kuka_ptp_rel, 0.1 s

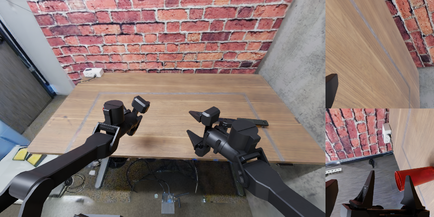R joints 18 63 32 19 -21 95, 328 -78 230, 76 63 -19, -25 0 -97, 86. L joints -14 83 45 18 11 -65, 422 112 193, 85 -40 -33, 13 -45 88, 86. Camera 17 12 637, 69 3 -73, 3 -100 -1

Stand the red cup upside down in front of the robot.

L: PTP_REL {A1 1.74, A2 0.10, A3 0.53, A4 -1.94, A5 -0.84, A6 5.96}
L: GRIP(86.0)
